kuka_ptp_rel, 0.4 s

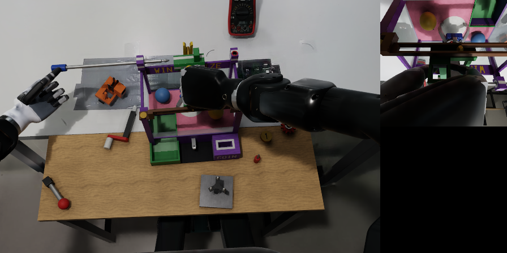R joints -107 -36 117 9 -31 -3 -12, 534 -22 190, 56 0 -83, -3 100 -2, 15, tips -6 91 167, -6 133 176, -16 97 119, -34 98 119, -51 98 109. L joints -62 57 -73 35 -123 11 -12, 604 295 192, 48 -77 42, 70 5 -72, 15, tips -14 99 168, -14 141 176, 1 103 122, 22 107 121, 38 110 118. Camera 149 -7 872, 40 1 -92, -3 -100 -3

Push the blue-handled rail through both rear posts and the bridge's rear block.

R: PTP_REL {A1 0.31, A2 -0.02, A3 0.47, A4 -1.27, A5 -1.17, A6 2.88, A7 0.21}
R: GRIP(0.0)
L: GRIP(0.0)
